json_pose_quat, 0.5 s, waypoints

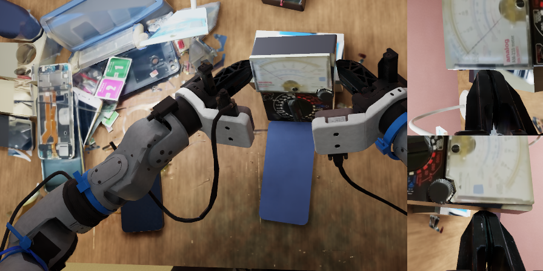R 346 -146 98, 69 59 -41, 50 0 86, 0. L 352 -29 99, 67 -62 -41, -49 3 -87, 0. Camera 153 -194 712, 16 34 -93, 6 -94 -33
{"right": {"position": [0.346, -0.146, 0.098], "rotation": [0.143, 0.472, 0.693, 0.526], "gripper": 0.000}, "left": {"position": [0.352, -0.029, 0.099], "rotation": [0.140, -0.454, 0.705, -0.527], "gripper": 0.000}}

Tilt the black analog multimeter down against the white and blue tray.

{"right": {"position": [0.352, -0.139, 0.097], "rotation": [0.079, 0.502, 0.696, 0.508]}, "left": {"position": [0.357, -0.038, 0.099], "rotation": [0.072, -0.480, 0.713, -0.506]}}
